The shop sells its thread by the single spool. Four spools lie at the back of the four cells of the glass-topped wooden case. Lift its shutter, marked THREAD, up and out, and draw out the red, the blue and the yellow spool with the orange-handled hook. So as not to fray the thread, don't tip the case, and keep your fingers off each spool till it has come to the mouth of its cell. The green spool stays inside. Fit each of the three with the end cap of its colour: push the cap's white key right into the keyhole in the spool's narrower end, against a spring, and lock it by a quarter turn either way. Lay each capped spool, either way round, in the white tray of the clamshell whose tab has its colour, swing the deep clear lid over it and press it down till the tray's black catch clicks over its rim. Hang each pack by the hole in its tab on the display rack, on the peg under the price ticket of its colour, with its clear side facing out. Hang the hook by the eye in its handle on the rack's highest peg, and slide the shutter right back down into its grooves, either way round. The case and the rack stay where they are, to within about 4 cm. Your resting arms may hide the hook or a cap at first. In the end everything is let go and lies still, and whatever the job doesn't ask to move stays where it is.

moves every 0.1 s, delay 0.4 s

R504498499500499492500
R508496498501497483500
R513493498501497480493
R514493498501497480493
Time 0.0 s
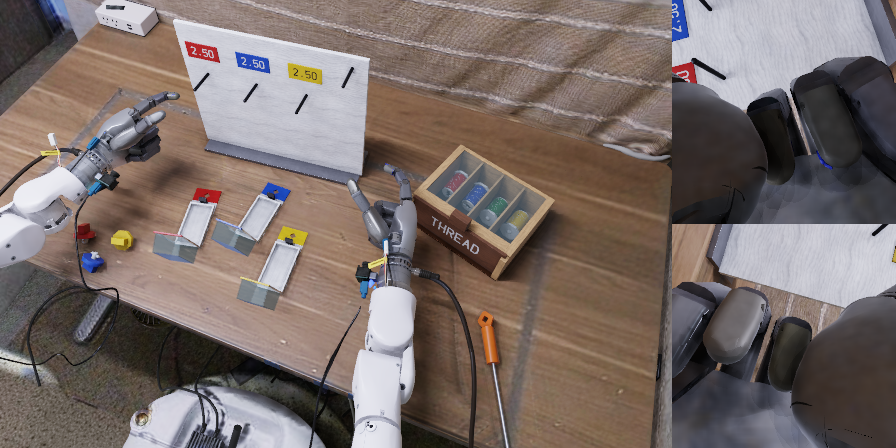C557 R513689397440473575441450436094e504664249 L422682431598484509500546589095e340661310

R513493498501497480495
R514494498501497480500
R514494498502497480500
R514495498502497481500
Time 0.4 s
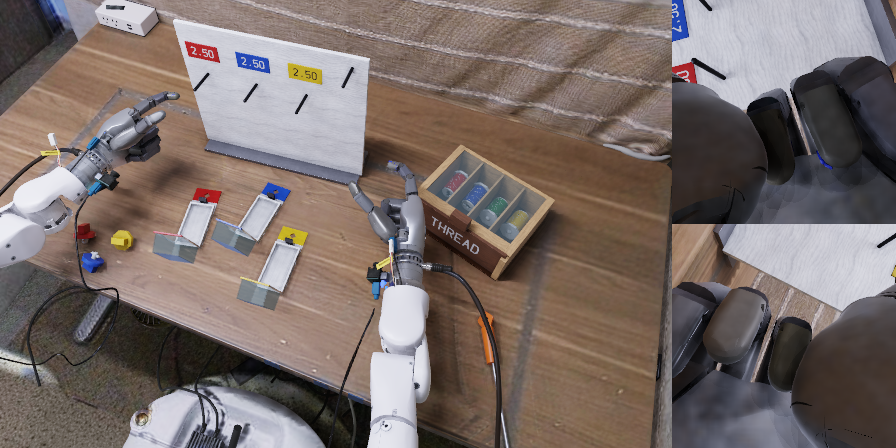C557 R515687396433486573435465433089e508662250 L422682431598484509500546589095e340661310

R513496499502497481494
R513495499503497480493
R514495499503497480495
R514495499503497481500
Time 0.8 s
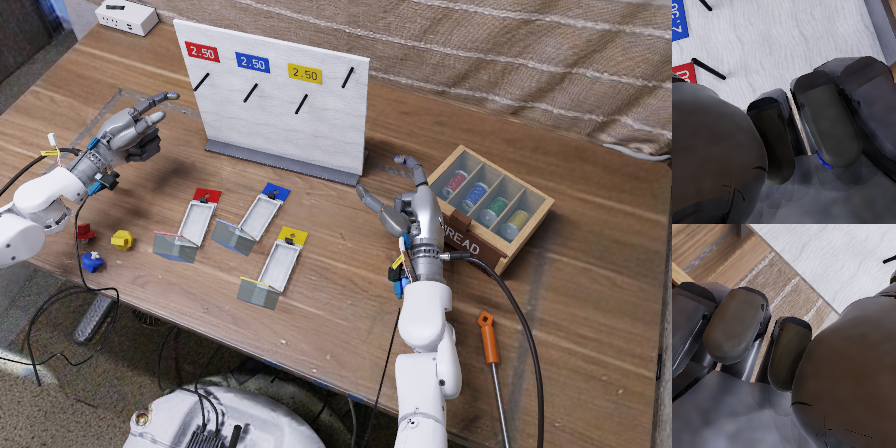C557 R519686394428505569431486429085e514658251 L422682431598484509500546589095e340661310

R514495499503497481500
R514496499503497481500
R514496498504496481493
R514495499504496481493
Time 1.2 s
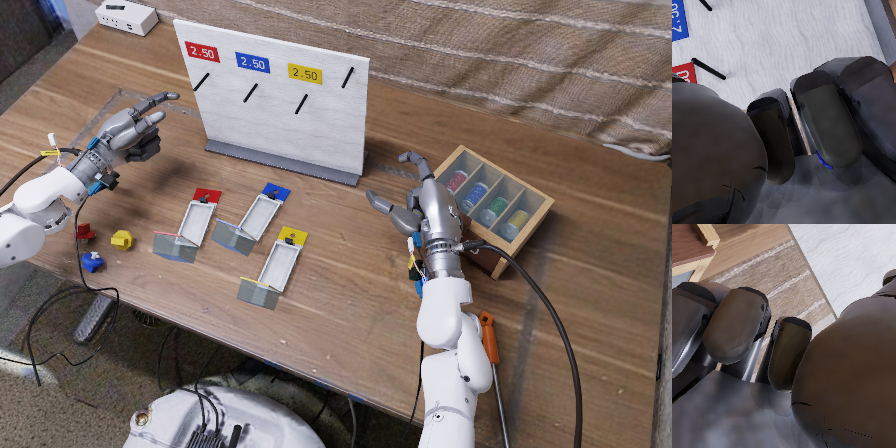C557 R523685394428523566434509425076e519654253 L422682431598484509500546589095e340661310

R515495500503496481495
R514495499504496481500
R514495499504496481500
R514496499503496481500
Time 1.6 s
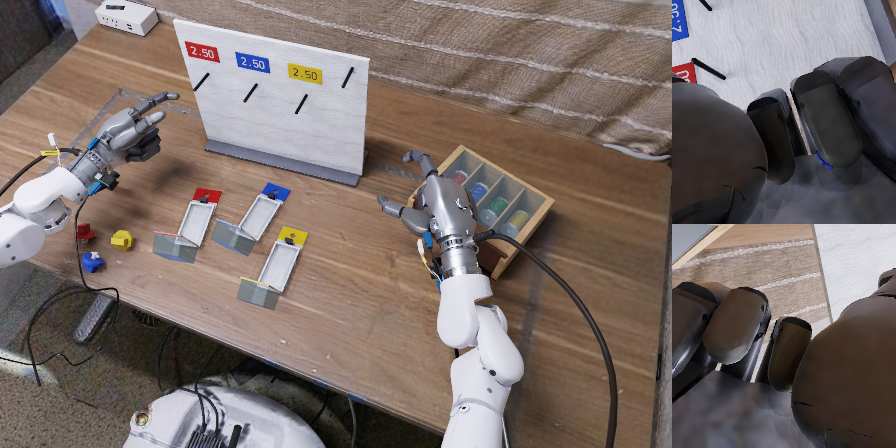C557 R527685392433539563444530422070e523649257 L422682431598484509500546589095e340661310

R514495499504496481494
R514495499504495481494
R513496499503495481500
R514494500503495481500
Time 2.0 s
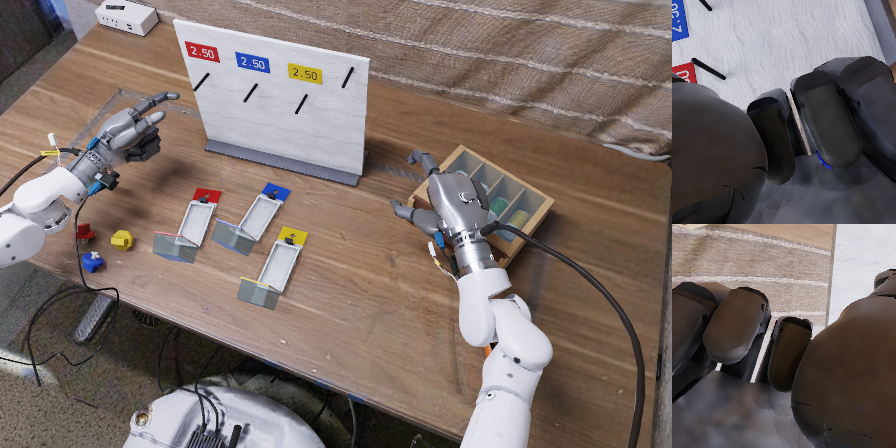C557 R531685391442554561461547421065e526644260 L422682431598484509500546589095e340661310

R513495500503494481500
R513495500503494481500
R514495500503495481500
R513495499502494481500
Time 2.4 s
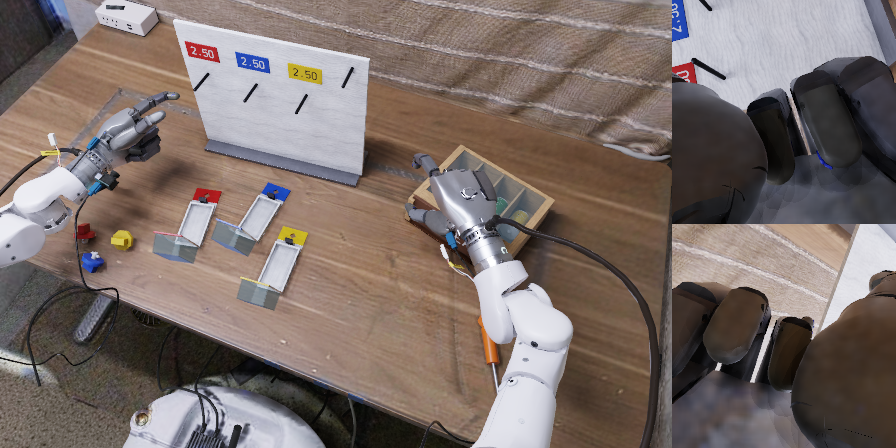C557 R535686390454566560482559421059e530639263 L422682431598484509500546589095e340661310

R511497499501493482500
R512496499501494482500
R513496500501494481500
R512497499501493481500
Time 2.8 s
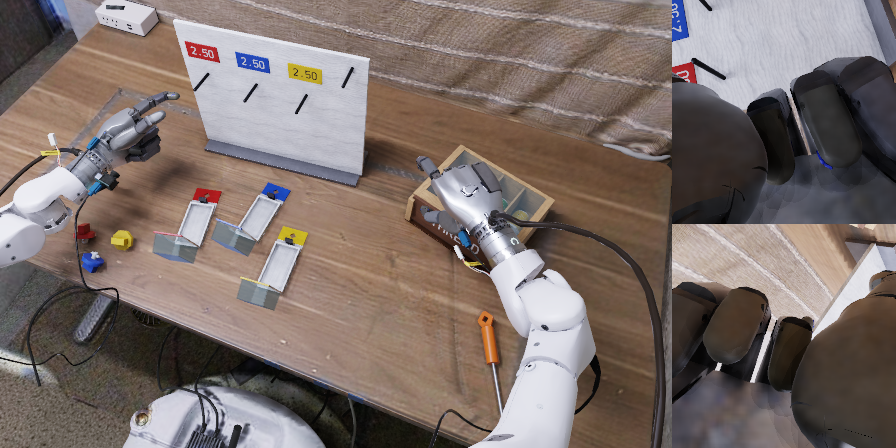C557 R540686389468575559506563423059e533634264 L422682431598484509500546589095e340661310

R511498499500493482500
R511498499500493482500
R512498499499493481500
R512499499498493481500
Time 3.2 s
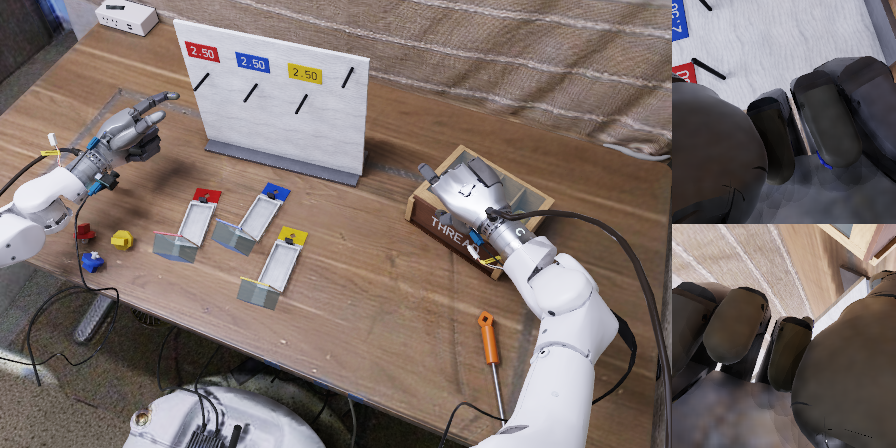C557 R545687388484581557530559425059e535629265 L422682431598484509500546589095e340661310

R511499499498493482500
R511500499497494482500
R511502499497495483500
R509501500497495486500
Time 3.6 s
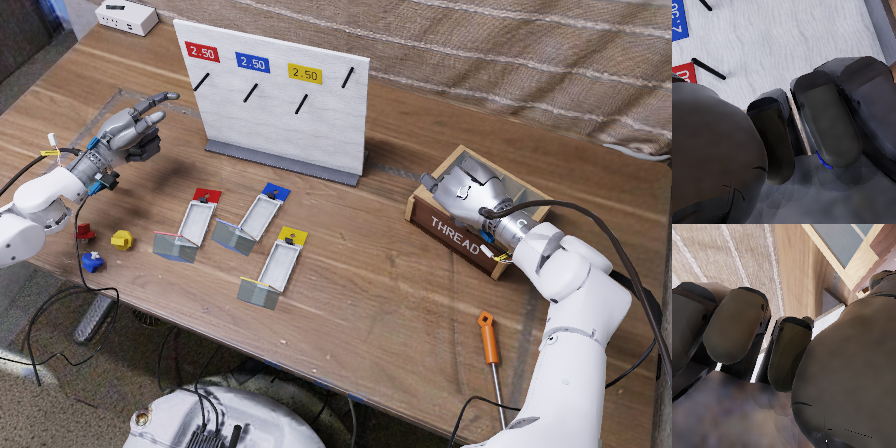C557 R549688387501584554552546428059e537625265 L422682431598484509500546589095e340661310

R507501500497496489500
R503498501499498494500
R503499500499498494500
R506503498498497492500
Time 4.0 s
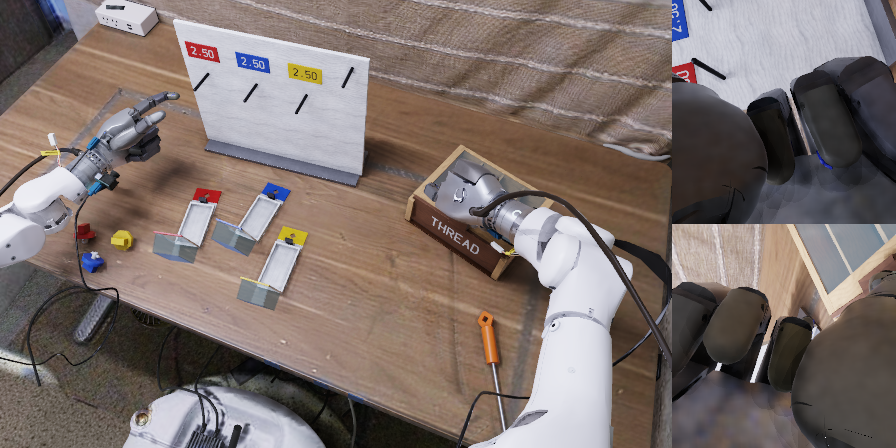C557 R554690386518584551568528432059e538622265 L422682431598484509500546589095e340661310

R506502499497497491500
R505501500497497491500
R502499501499498495500
hold
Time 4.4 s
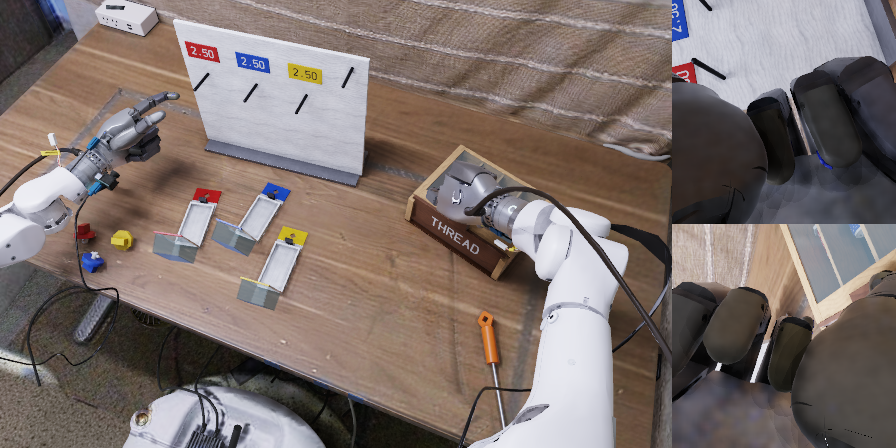C557 R556691386525583550573517434059e539620265 L422682431598484509500546589095e340661310

hold
hold
hold
R501507500
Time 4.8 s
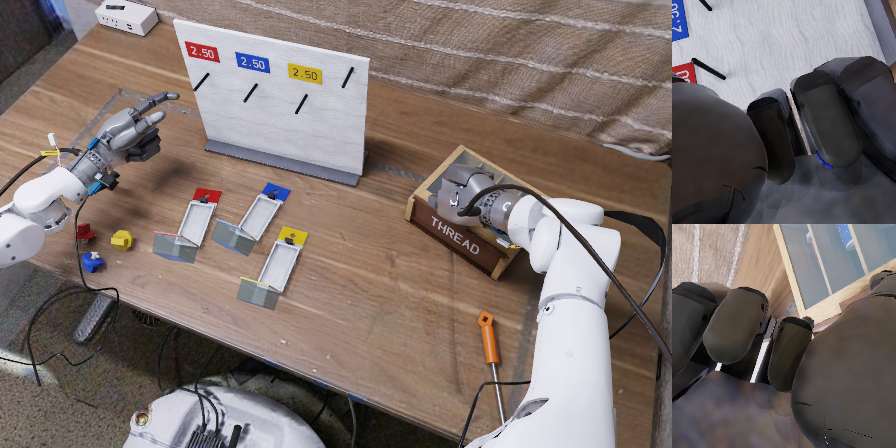C557 R557692386531582548576509436059e539619266 L422682431598484509500546589095e340661310

R500514501
R499518500
R497513499
R498510499
R498510500
R498511499
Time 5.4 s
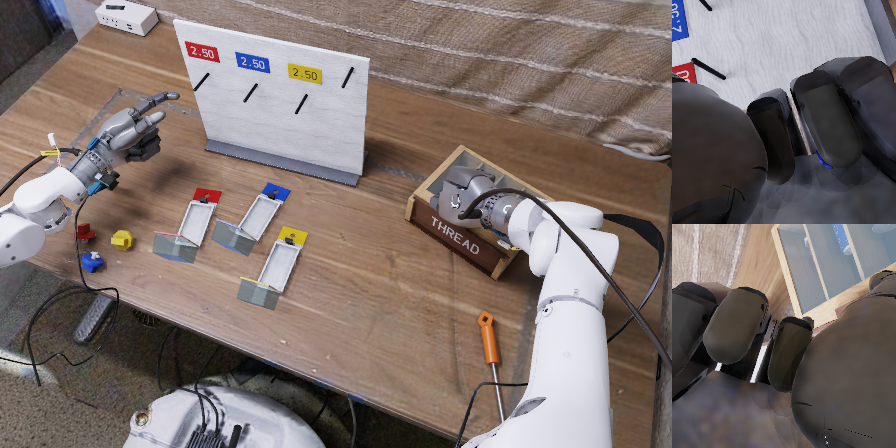C557 R558694386532581549576509436059e539620266 L422682431598484509500546589095e340661310

R497511499
R498510499
R498510499
R498508499
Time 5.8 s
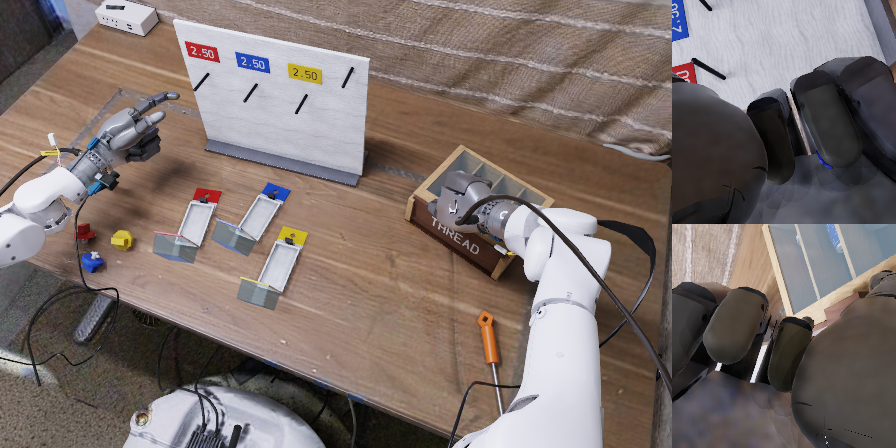C557 R558698386532581549576509436059e538621267 L422682431598484509500546589095e340661310

R498505500499500501460
R499503500499500501460
R499501500500500500470
R499501500500500500470
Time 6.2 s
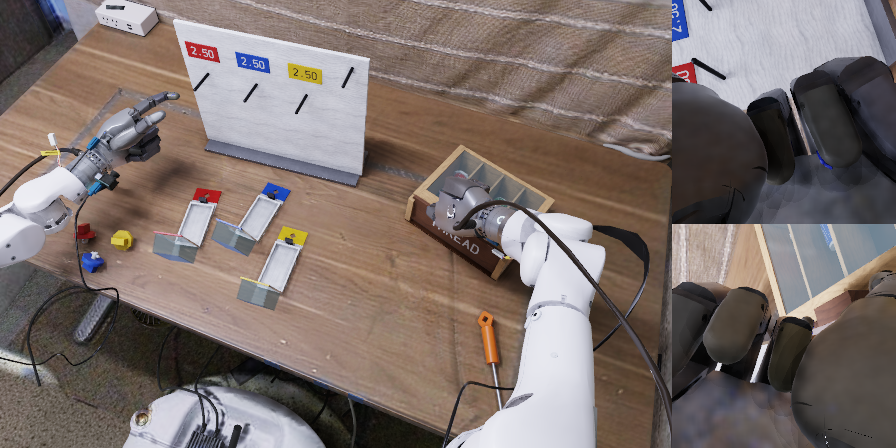C557 R558701386532581549576509436059e537622268 L422682431598484509500546589095e340661310

R499502499500500500470
hold
hold
hold
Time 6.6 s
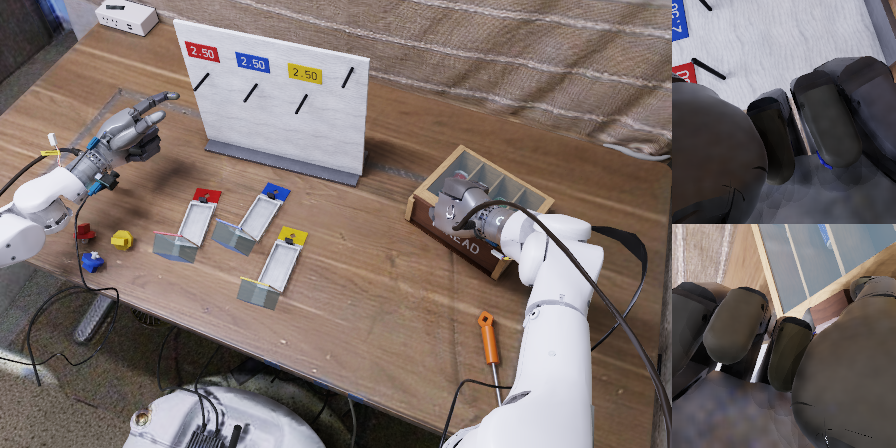C557 R558701386532582548576509436034e537623269 L422682431598484509500546589095e340661310

hold
R499492500
R500483500
R500469500
R501458502
R502452503
R503451504
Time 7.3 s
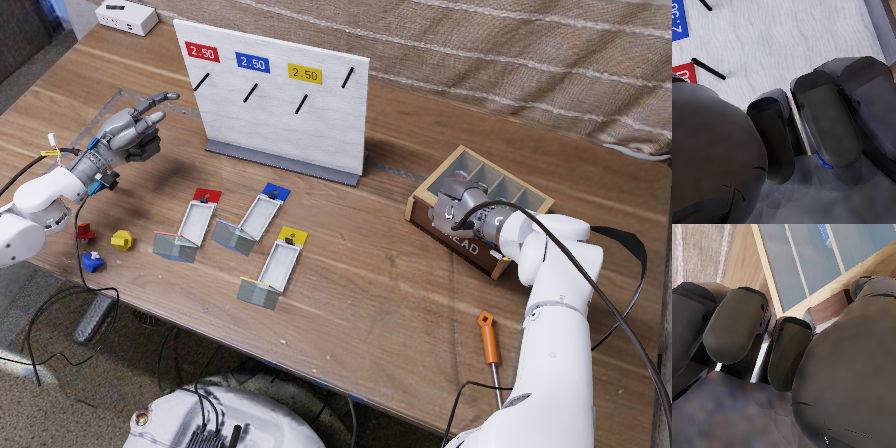C557 R557701386532582548576508435034e537622268 L422682431598484509500546589095e340661310

R509461503504506496490
R515471503507512493490
R517484497507514492490
R516493493507515492490
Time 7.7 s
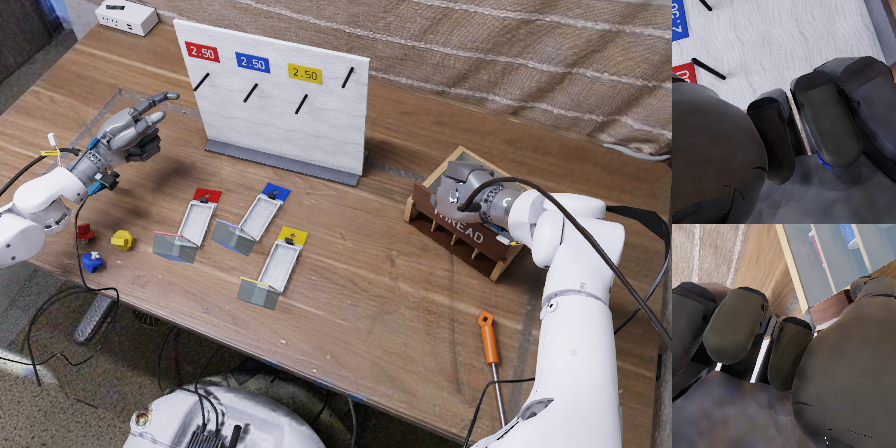C557 R557688385531583547576508436034e540617264 L422682431598484509500546589095e340661310

R515496494507516492490
R514499494506517493490
R513500495505518495490
R513500496505518495490
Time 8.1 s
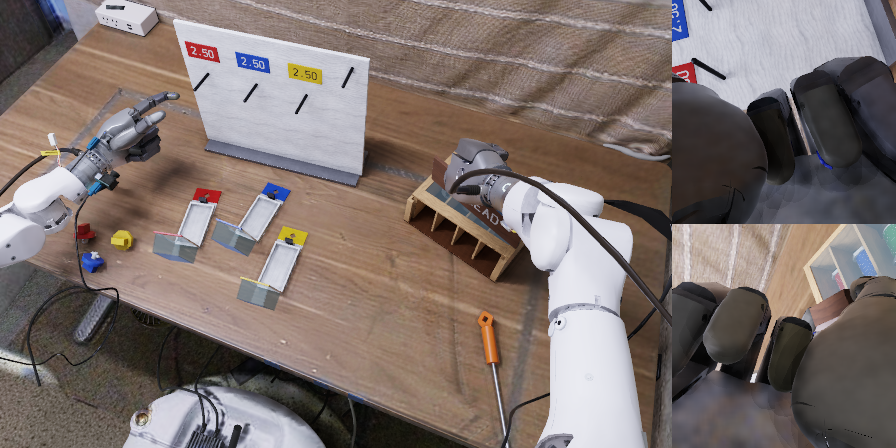C557 R562677386546575548564509424034e542615256 L422682431598484509500546589095e340661310

R512500498505518496490
R510501499504518498490e493521502
R509502500504518499490e491524508
R509502501504518500490
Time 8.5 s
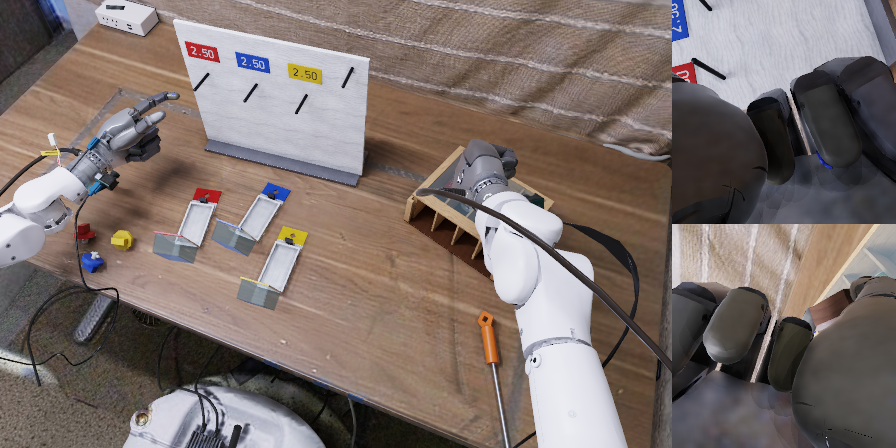C557 R569676385564566539543511410034e542617249 L422682431598484509500546589095e340661310

R509503501503519500490
R511501503503519500490
R510501504503519502490
R510501504503519502490
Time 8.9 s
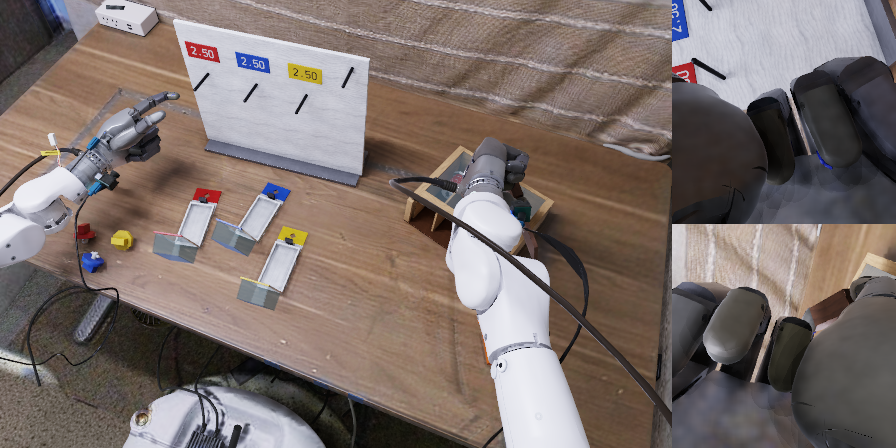C557 R576677383576561522517514403034e540624250 L422682431598484509500546589095e340661310

R511501505502519502490
R511502505501520503490
R511503505500520504490
R510503506500519505490
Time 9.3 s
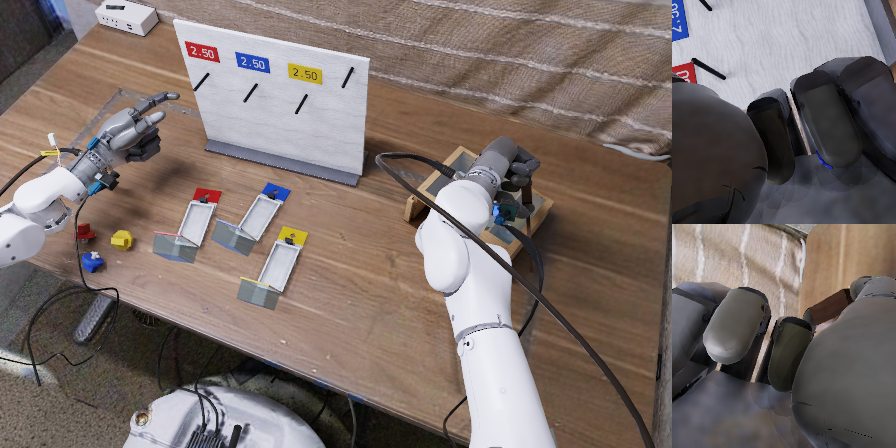C557 R581679382579561501489516402034e535631258 L422682431598484509500546589095e340661310

R511504506500519505490
R512505506499519505490
R509513506499515504490
R506518506499511503490
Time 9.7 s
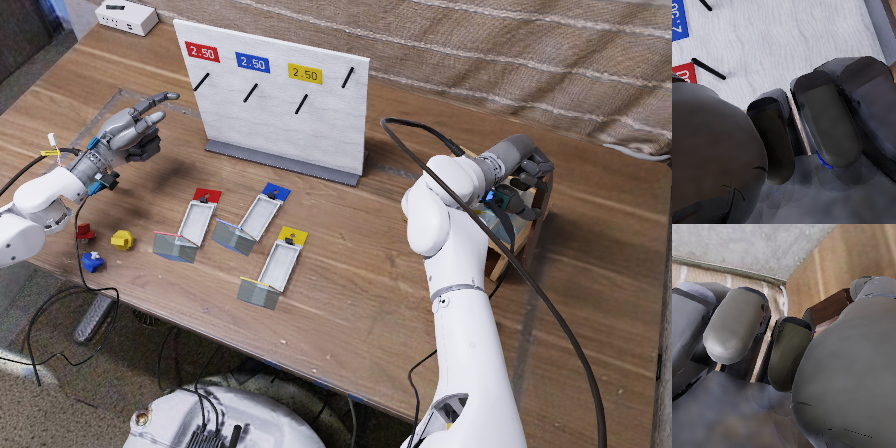C557 R587682381574564478461514409034e529635272 L422682431598484509500546589095e340661310

R502522505500506502490
R499519504
R499516503
R500513501
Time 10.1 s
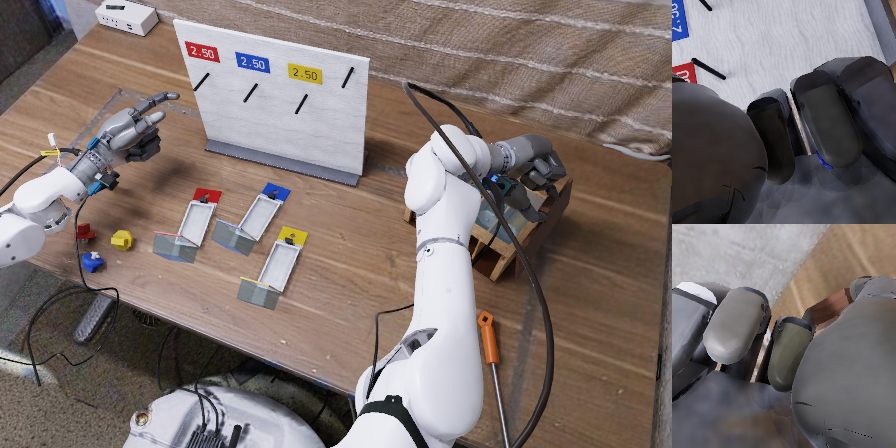C557 R591688381562567460440509421034e520633287 L422682431598484509500546589095e340661310

R500510501
R501507502
R501503502
R501501503
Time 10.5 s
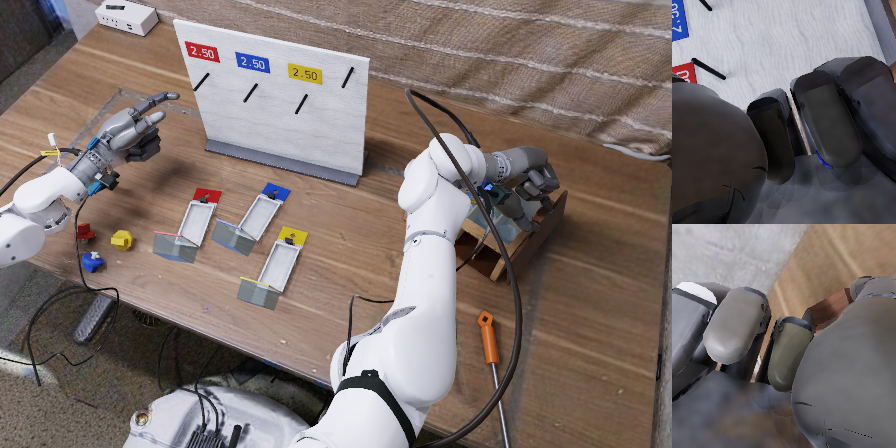C557 R591697382560568458437508423034e514633293 L422682431598484509500546589095e340661310

R501502503
R501503502
R501504502
R500505501
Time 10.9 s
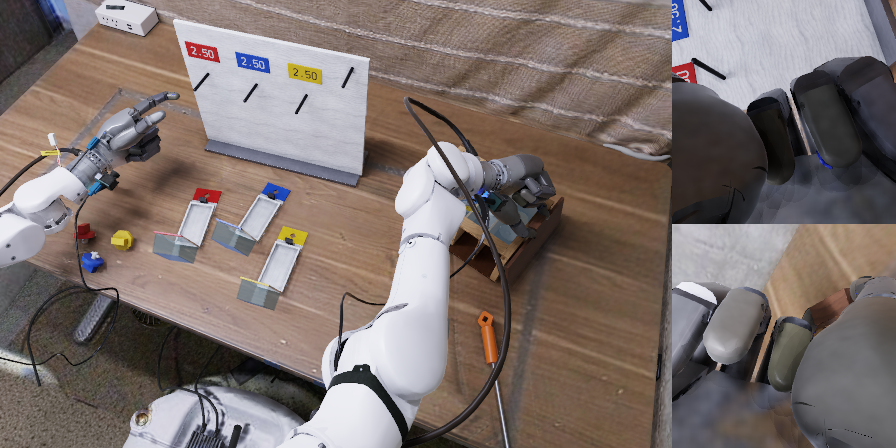C557 R591701381560568458437507423034e512633295 L422682431598484509500546589095e340661310

R499504500
R498504500
R498504500
R498504500
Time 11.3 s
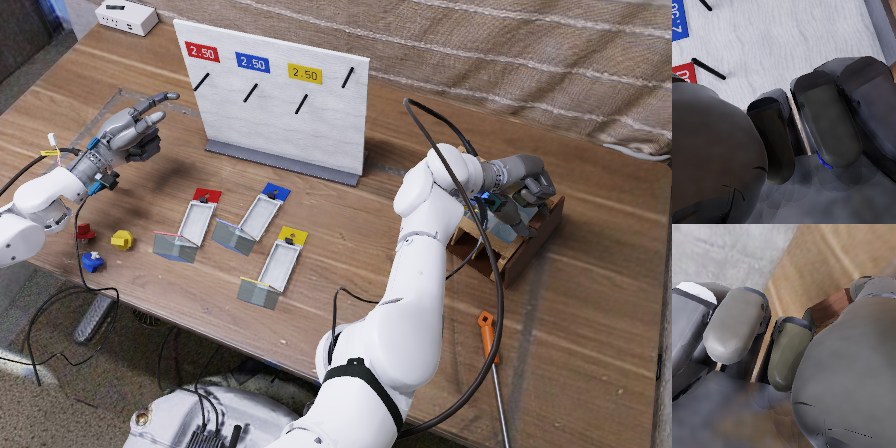C557 R592701382560568458437509423034e511632296 L422682431598484509500546589095e340661310

R498504500
R498504500
R498504500
R498504500
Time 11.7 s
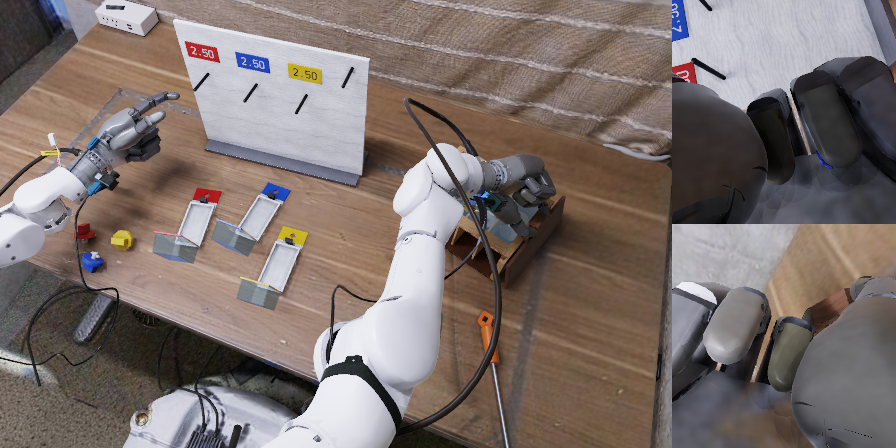C557 R592701382560568458437509423034e510632297 L422682431598484509500546589095e340661310

R498504500
R498504500
R498504500
R498504500
R498504500
R498504500499499501526
R498504500499499501526
R498504500500500500520
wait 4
R501484500
